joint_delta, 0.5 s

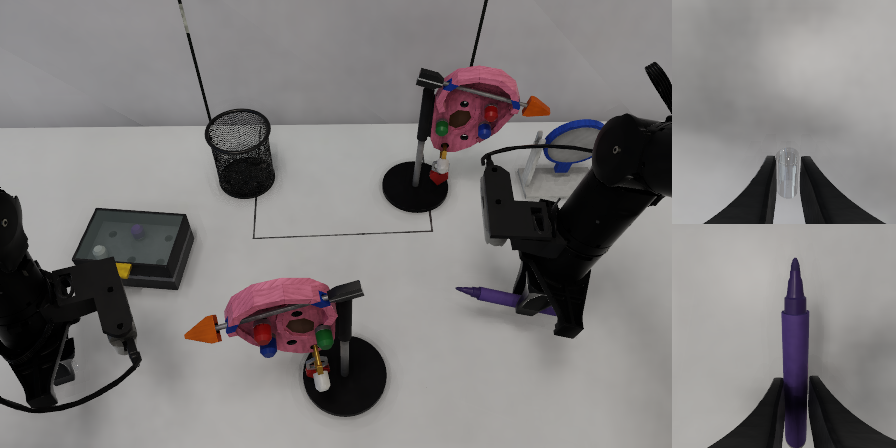R joints 10 110 -66 15 53 -84, 329 -207 68, -3 21 -98, 99 -12 -6, 14. L joints -2 97 -50 2 52 63, 259 296 63, -8 3 -100, -92 -39 6, 15. Camera 2 0 623, 62 0 -78, -1 -100 -1

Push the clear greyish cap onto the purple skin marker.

R531546440662530544486 L560497462336515557485
